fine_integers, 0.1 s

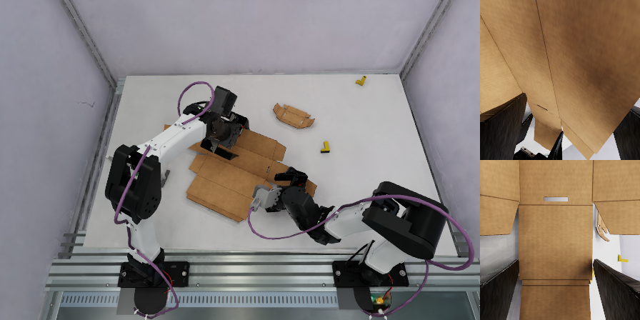R 273 -88 49, 84 36 -40, 50 -25 83, 78. L 384 57 106, 39 -20 -90, 79 -44 44, 84. Camera -167 21 946, 50 4 -87, 0 -100 -4
27323,-8787,4882,16852,16303,14383,7793,38393,5657,10640,23568,13926,3341,8364

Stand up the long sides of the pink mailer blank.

27366,-8878,4919,16945,16183,14392,5974,38150,5788,10964,23603,13942,3423,8456
